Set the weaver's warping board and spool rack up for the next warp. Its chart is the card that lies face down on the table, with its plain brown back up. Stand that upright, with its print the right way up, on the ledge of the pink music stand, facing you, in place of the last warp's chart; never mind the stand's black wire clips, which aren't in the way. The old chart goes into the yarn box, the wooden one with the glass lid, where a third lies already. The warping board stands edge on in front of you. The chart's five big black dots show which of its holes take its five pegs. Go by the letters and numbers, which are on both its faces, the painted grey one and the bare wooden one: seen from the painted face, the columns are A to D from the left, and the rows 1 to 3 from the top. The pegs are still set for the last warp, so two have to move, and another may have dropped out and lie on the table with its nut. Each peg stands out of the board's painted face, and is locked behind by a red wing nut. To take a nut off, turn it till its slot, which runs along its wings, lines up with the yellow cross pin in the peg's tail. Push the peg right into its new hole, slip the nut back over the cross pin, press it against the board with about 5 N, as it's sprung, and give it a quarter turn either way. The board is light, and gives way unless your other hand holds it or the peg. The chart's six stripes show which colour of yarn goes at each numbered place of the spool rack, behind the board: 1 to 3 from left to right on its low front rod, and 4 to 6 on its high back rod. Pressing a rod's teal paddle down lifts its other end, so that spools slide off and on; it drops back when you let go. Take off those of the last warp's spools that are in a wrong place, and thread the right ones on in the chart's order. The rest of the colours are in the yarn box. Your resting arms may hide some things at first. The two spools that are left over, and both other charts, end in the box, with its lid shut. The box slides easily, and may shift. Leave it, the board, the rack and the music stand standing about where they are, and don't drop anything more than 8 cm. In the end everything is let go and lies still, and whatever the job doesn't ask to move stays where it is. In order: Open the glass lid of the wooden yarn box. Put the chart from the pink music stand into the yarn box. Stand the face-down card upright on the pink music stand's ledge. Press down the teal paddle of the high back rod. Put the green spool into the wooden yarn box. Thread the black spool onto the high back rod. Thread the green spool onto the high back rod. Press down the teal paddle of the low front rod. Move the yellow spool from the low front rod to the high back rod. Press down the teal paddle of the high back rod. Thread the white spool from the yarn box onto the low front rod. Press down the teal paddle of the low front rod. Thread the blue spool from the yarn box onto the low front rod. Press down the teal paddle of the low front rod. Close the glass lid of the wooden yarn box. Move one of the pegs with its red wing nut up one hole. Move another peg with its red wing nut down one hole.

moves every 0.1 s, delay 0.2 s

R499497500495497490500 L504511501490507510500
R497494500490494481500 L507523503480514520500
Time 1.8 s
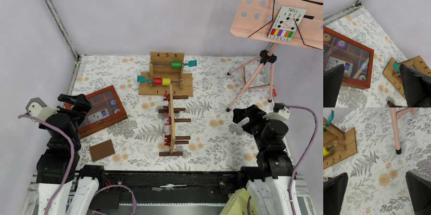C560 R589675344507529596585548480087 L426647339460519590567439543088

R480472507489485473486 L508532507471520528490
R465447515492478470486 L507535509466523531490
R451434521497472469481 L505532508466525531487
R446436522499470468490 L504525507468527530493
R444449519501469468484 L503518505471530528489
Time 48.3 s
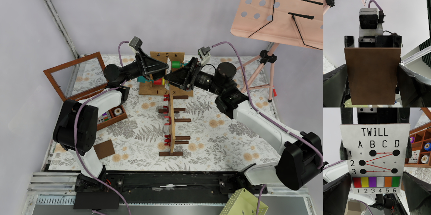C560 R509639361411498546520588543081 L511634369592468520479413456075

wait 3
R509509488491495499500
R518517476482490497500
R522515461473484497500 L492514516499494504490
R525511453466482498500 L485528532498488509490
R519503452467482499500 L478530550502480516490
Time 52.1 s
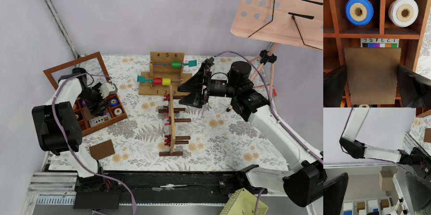C560 R518638342403511521514599509086 L430708367534592520546502411075

L505499497499500497490
L504500497
L503499498
hold
hold
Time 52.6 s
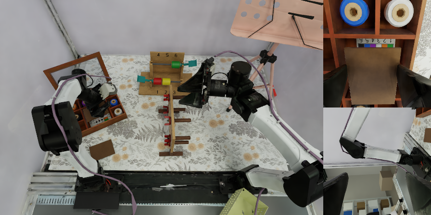C560 R518638342403511521514599509086 L430709366537591519546500411075

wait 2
L497504505503500502490
L495509510505501504490
L495516511505501503490
L495520512505501503490
L496525510504501503490
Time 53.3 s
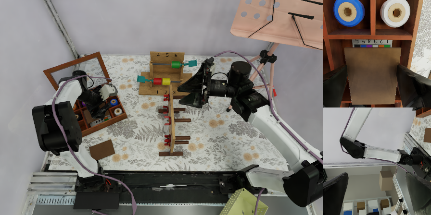C560 R518638342403511521514599509086 L431711365538591518546499411075

L497529506502501502490
L498528502499500502490
L498524501498501501490
L497516503
L497510504
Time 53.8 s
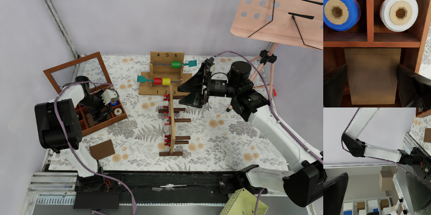C560 R518638342403511521514599509086 L431719364538591518546498411075

L497506504
L497504504
L497504504
L497504504
L497504504
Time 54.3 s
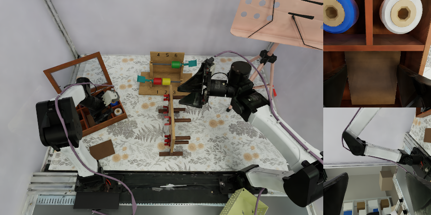C560 R518638342403511521514599509086 L431721364538591517545498411075

L498504503
L498502501
L498500501
L498500500
hold
